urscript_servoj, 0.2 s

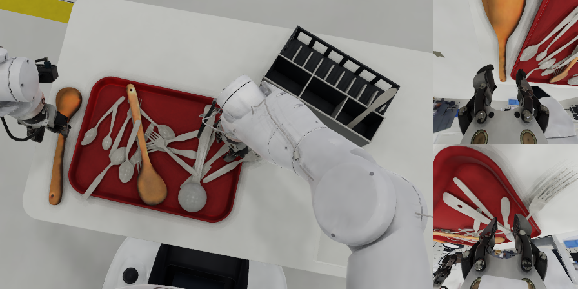R joints -3 -98 -55 -51 117 44 13, 388 0 33, -15 10 -98, -58 -81 0, 34. L joints 10 -31 24 -81 -23 25 -54, 329 395 78, -17 -3 -98, 19 -98 0, 44. Camera 227 -11 998, 16 4 -99, 22 -98 0
servoj([-0.0468, -1.7048, -0.9617, -0.8891, 2.0392, 0.7751, 0.2243]) # right
rq_move(184) # right
servoj([0.1699, -0.5375, 0.4228, -1.4165, -0.3933, 0.4339, -0.9348]) # left
rq_move(161) # left

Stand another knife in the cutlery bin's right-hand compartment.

servoj([-0.0666, -1.7121, -0.9687, -0.8613, 2.0282, 0.7712, 0.2360]) # right
rq_move(185) # right
rq_move(159) # left
